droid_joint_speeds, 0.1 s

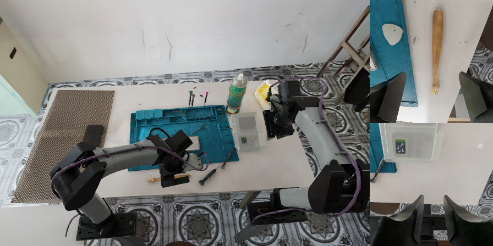R joints -3 74 63 -60 0 -5, 244 -326 157, 33 -1 -94, 3 -100 3, 32. L joints -55 93 55 -39 4 33, 171 77 48, 7 -23 -97, -100 -4 -6, 86. Camera -172 34 906, 56 -3 -83, -8 -100 -1

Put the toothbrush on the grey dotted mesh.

[0.02, 0.01, 0.00, 0.02, 0.01, 0.00, 0.62, 0.00, 0.01, 0.02, -0.01, 0.01, 0.00, 0.00]
